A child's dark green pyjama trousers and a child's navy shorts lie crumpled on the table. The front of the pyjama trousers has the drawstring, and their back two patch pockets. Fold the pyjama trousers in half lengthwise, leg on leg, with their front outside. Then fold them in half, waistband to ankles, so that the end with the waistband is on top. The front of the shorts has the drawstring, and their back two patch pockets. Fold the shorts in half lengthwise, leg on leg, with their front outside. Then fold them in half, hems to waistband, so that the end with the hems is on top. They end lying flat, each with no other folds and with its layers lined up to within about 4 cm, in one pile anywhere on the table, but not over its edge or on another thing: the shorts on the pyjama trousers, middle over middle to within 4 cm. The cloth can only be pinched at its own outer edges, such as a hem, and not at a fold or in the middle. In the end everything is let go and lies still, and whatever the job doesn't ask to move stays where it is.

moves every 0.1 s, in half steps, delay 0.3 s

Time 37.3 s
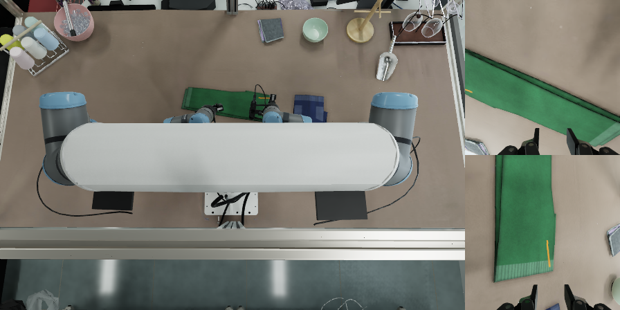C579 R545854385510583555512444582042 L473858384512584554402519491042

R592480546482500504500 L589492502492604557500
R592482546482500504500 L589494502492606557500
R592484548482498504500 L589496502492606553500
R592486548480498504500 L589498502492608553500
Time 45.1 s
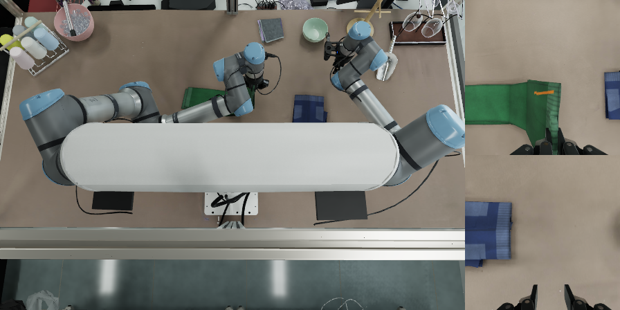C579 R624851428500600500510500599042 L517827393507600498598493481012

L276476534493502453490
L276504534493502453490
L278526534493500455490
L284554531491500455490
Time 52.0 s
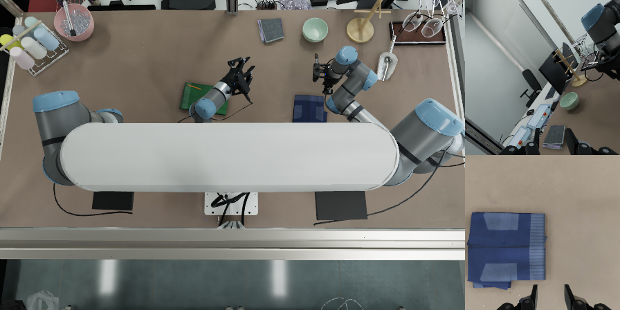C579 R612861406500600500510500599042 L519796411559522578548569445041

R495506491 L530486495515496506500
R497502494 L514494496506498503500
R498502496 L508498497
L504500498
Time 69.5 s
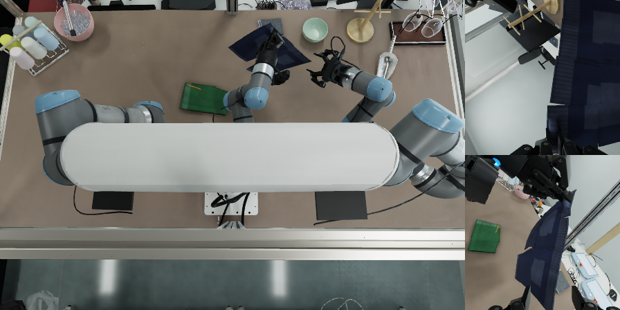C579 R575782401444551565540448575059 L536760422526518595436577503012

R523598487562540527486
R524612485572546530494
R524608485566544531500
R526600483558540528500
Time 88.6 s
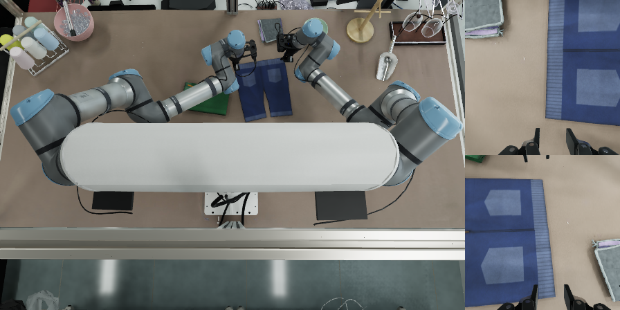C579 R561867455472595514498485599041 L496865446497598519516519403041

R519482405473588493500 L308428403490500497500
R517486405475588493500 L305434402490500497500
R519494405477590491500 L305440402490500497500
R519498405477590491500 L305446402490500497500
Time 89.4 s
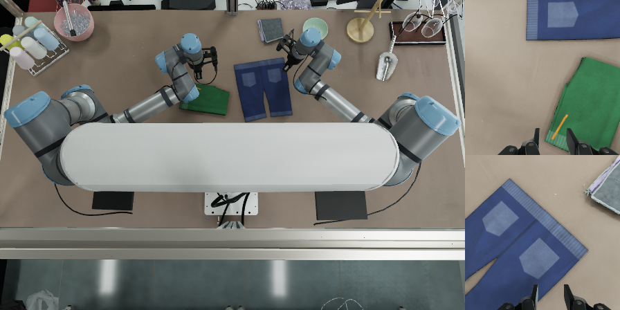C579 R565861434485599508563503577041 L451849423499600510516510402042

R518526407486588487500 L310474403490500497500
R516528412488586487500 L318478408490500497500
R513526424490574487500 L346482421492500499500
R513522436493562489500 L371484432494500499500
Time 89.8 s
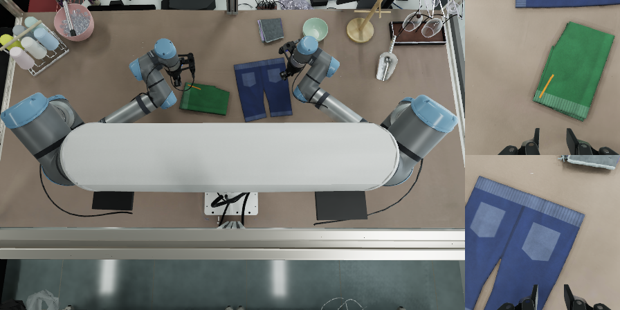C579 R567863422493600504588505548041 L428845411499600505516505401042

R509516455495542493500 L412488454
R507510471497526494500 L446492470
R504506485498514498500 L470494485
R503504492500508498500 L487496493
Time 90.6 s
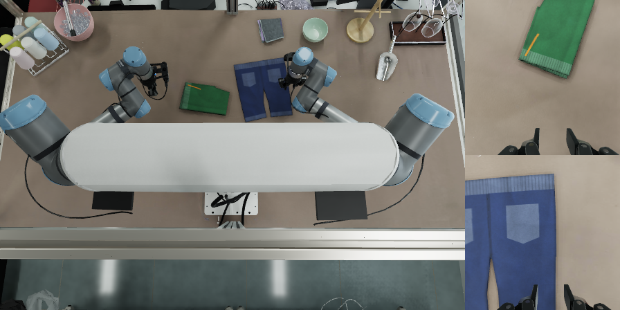C579 R569867411500600500600500509041 L403842399500600501516501401042

hold
hold
hold
hold
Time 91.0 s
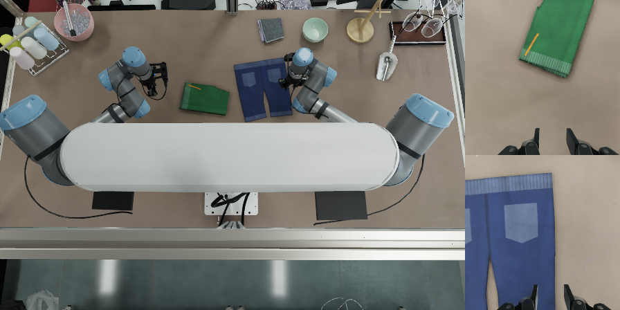C579 R570867410500600500600500508041 L403842399500600501516501401042

R502526502
R504554502500498502500
R506572501
R508584501498498502500
R508574499
R506564499
R504544500
R500526500
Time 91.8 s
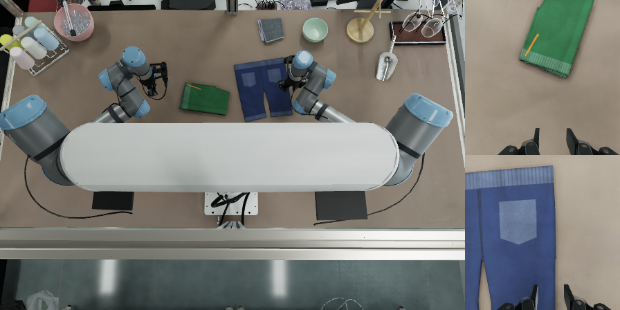C579 R570874410500600500600500509041 L403842399500600501516501401042

R498514500500500500460
R498506502500500500460
R498504502500500500460
hold
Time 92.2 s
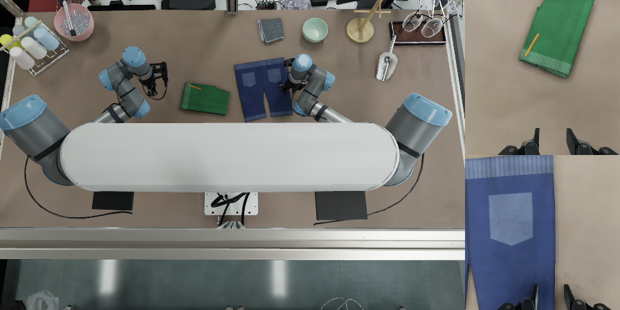C579 R571880410499600500600501510041 L403842399500600501516501401042

R498502500500500500468
R500500500500500500484
R500500500500500500488
R500500500500500500488
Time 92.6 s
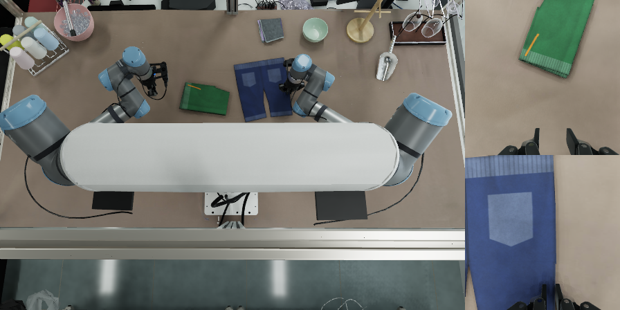C579 R571881410500600500600500510014 L403842399500600501516501401042

R500500500500500500488
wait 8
R500478498
R502458498502500498490
R491426495
R483402496502498498490
R453376493502496500490
R424358489
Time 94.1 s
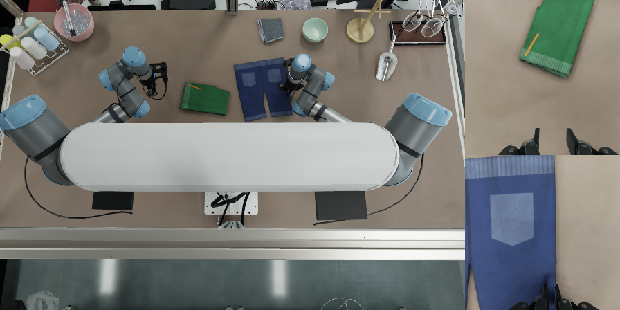C579 R570879410500600500600500510012 L403842399500600501516501401042

R387356483502494486490
R361362480505494469490
R336384475506492449490
R319404468509492435490
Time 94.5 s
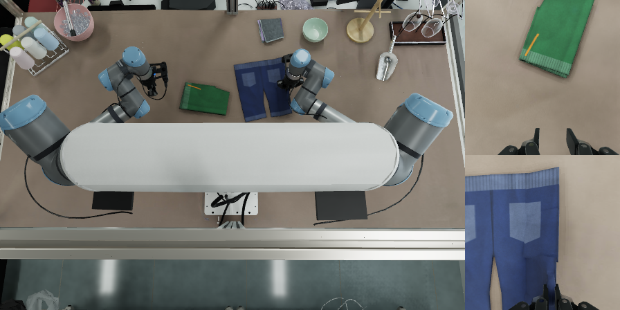C579 R566866409500600500599499511012 L403842399500600501516501401042

R307438466510492426490
R301466465511492422490
R303506464511492422490
R305538464513492424490
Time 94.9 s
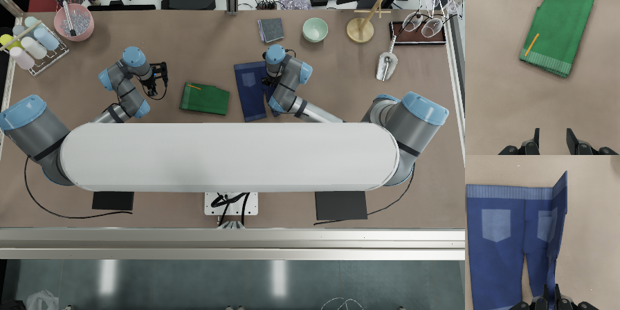C579 R547852407518598503597482513012 L403842399500600501516501401042

R337578468514492428490
R366610475512492430490
R407618480510492447490
R440618487508492463490
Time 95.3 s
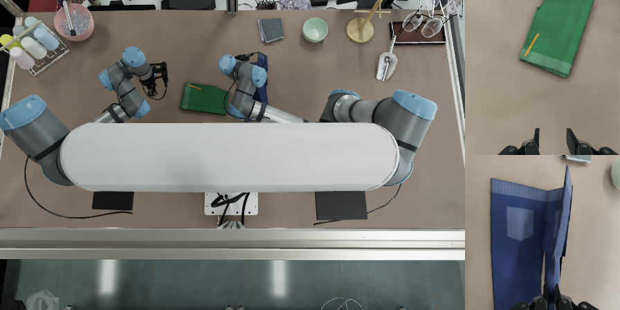C579 R524852403548587508586451514012 L403842399500600501516501401042

R465588492504494479490
R481558494503496490490
R492532497
R496516498
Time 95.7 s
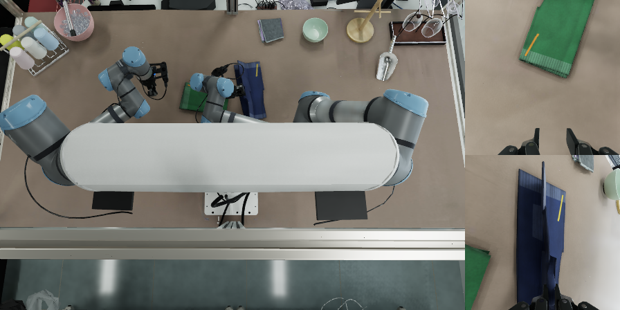C579 R511866401567573513572432514012 L403842399500600501516501401042

R498506498
hold
hold
hold
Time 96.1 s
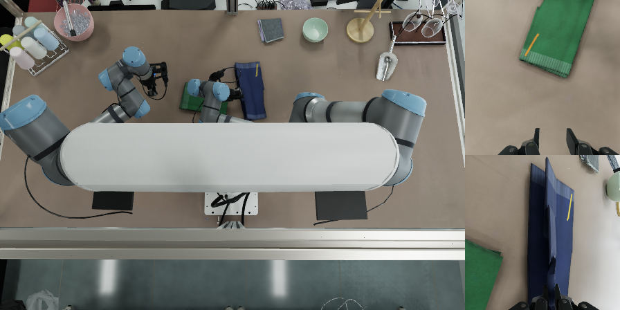C579 R509871400569571515569429514012 L403842399500600501516501401042

hold
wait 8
R500502502500500500522
R500502502500500500522
R500502502500500500522
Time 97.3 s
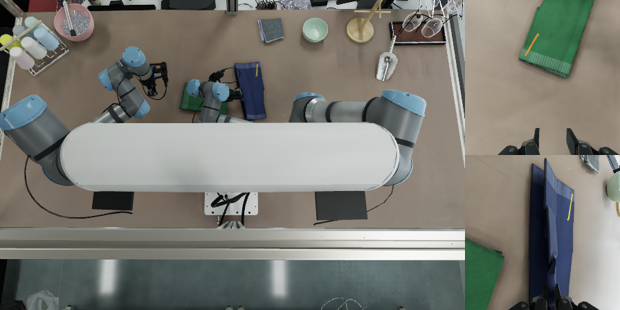C579 R509871400569571515569429514012 L403842399500600501516501401042

R500502502500500500522
R500500502500500500518
hold
hold
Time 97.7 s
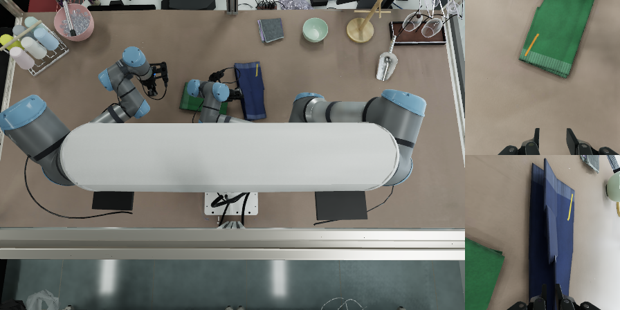C579 R509872400569571515569429514024 L403842399500600501516501401042

hold
hold
hold
hold
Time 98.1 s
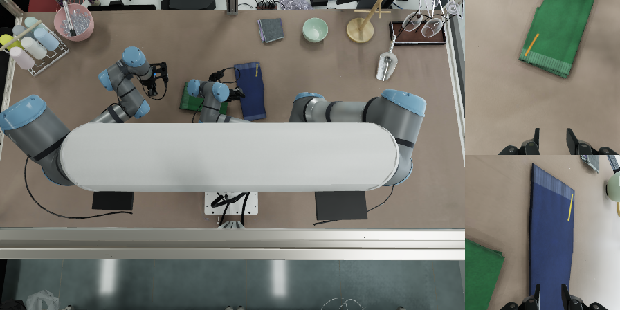C579 R509872400569571515569429514034 L403842399500600501516501401042

hold
hold
R487480495
R477460493
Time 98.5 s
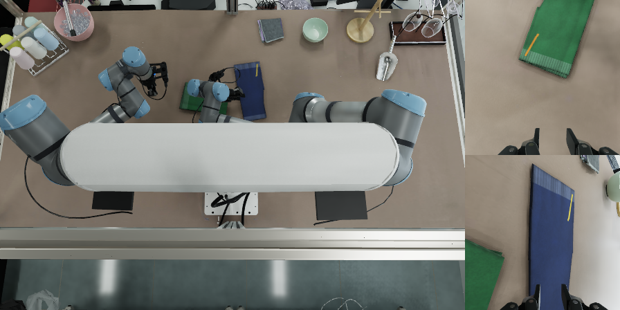C579 R509871401569571515569429514034 L403842399500600501516501401042

R491434491499500506508 L536502494
R507414491497500512508 L569504488
R549412492494500521508 L620506478
R590418494493500527508 L658508472500498500500
R618426494493500531500 L685512465
R634432497492500535500 L699514463
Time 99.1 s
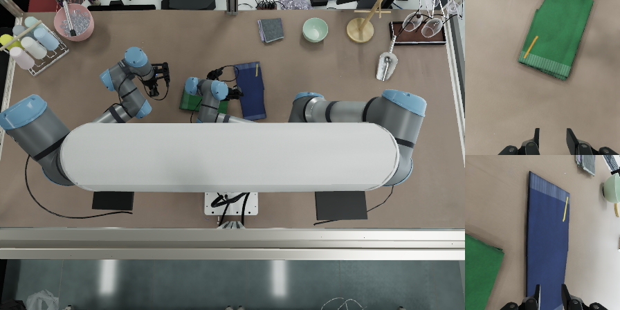C579 R507865400568572515571431515036 L406842398500600501516501401042

R642438496492500537500 L705518460498498498500
R645440497492500537500 L709520460
R645446497492500537500 L711526458498496498500
R645450497492500537500 L711530458
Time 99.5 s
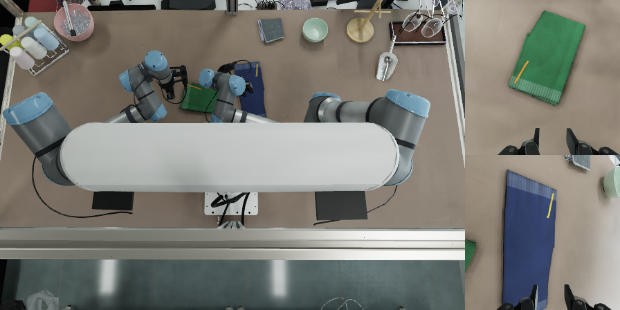C579 R519855399558581512579441516042 L427843395500600501516501401042

R644456495492500537500 L711534458
R644460495492500537500 L711538458
R642466496492500537500 L709544460500498500500
R642470496492500537500 L709548460
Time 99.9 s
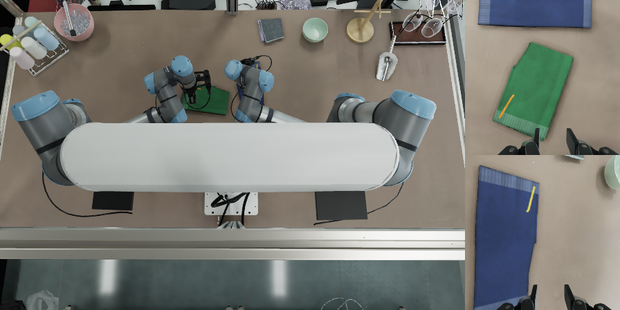C579 R536849399545589509587454518042 L452846390501600500517500402042

R640474496492500537500 L709552460500496498500
R640478496492500537500 L709556460
R638482496492500537500 L707560458
R638486496492500537500 L705564458
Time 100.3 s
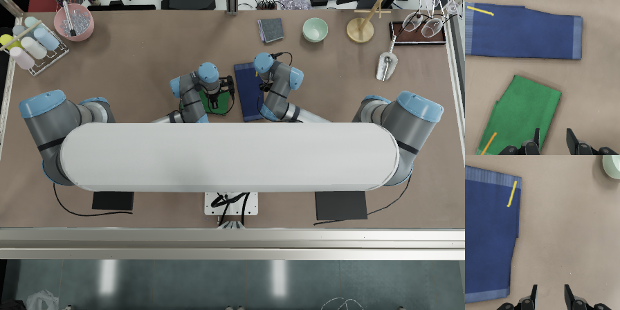C579 R553845399530595506593469519042 L477851385501600500518500402042

R631488497494500535500 L695562462
R624490496494500533500 L685562463
R606492496495500527500 L657552468500498500500
R590494498495498523500 L632544473
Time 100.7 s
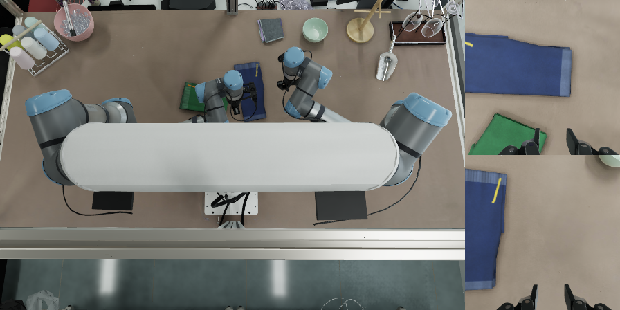C579 R570842399515599503597484520042 L502858381502600500520500402042

R562496497498498516500 L590530482
R540498497499500510500 L557520487
R522500497 L531510492
R512500499 L516506496
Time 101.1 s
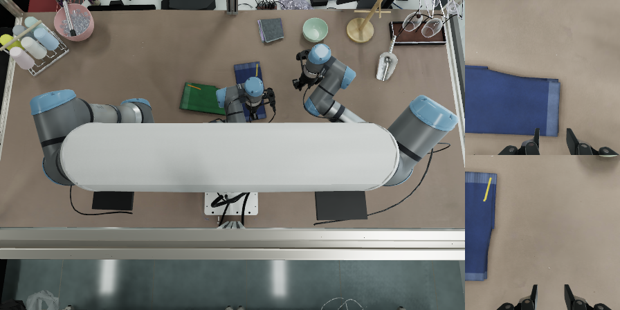C579 R583841399503600500598497520042 L521865377502600500520500402042

R506500499 L508502499
hold
hold
L494498501
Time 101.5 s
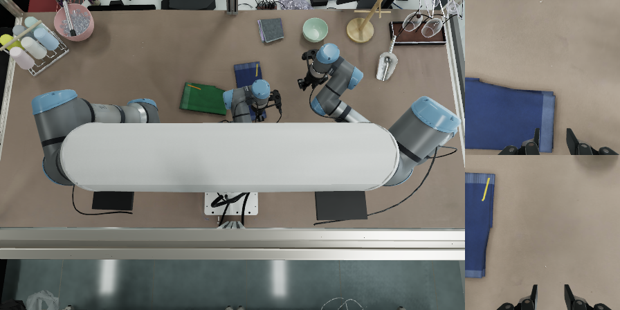C579 R587841399500600500598500520042 L527867375502600500520500402042

L494498501
L494498501
L494500501
L494500503
L496500502
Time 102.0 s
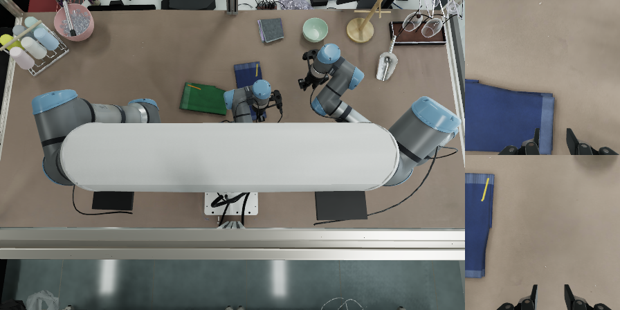C579 R587841399500600500598500520042 L527867375502600500520500402042

hold
hold
hold
hold
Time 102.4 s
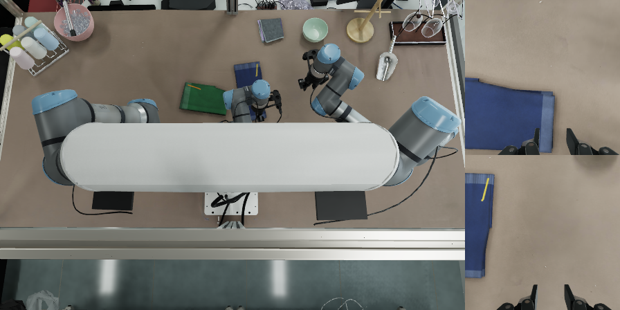C579 R587841399500600500598500520042 L527867375502600500520500402042

L500528498500502498500
L498554496502504498500
L496574496
L495586493502506498500
L497576492
L497564494
L497544494
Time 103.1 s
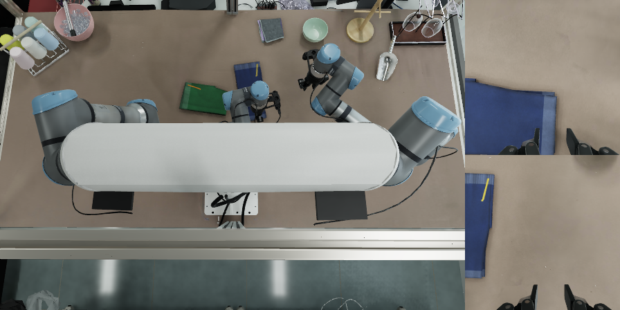C579 R587841399500600500598500520042 L526871376503600500519500402042

L500528496
L500518496500500500460
L500510496500500502460
L500506496500500502460
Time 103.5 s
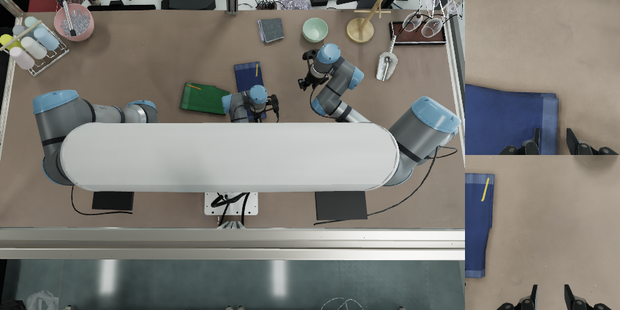C579 R587841399500600500598500520042 L526879375503600501518500402042

L500504496
L502502496500500500470
L502502498500500500483
L502500498500500500487
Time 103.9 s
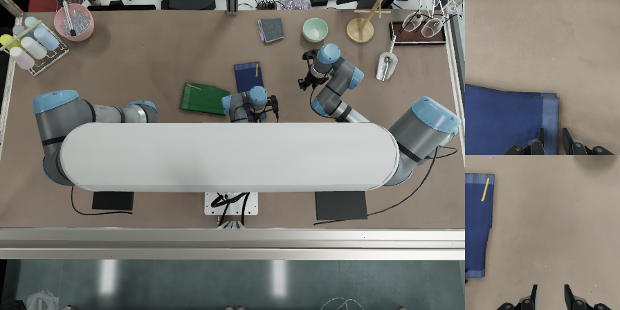C579 R587841399500600500598500520042 L526880375503600501518500402024

L502500498500500500487
L502500500498500500487
hold
hold
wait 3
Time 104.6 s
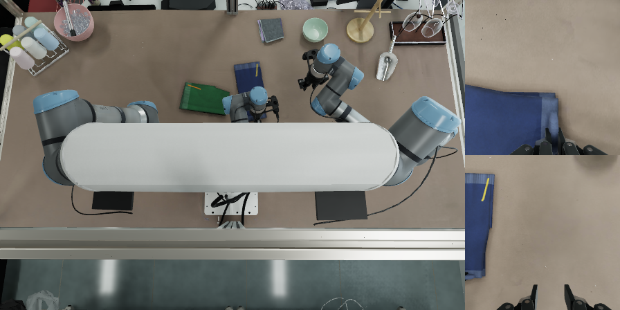C579 R587841399500600500598500520042 L526881375503600501518500402013

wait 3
L494478503
L492456503
L494444503
L496438504502502500490
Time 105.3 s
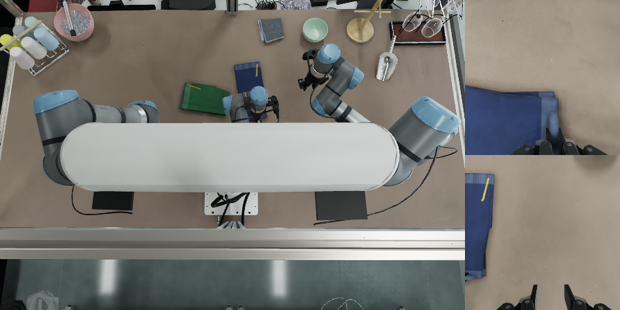C579 R587841399500600500598500520042 L526881375502600500518500402013

L496438504
L498440504
L494434505502500500490
L493428507502498498490
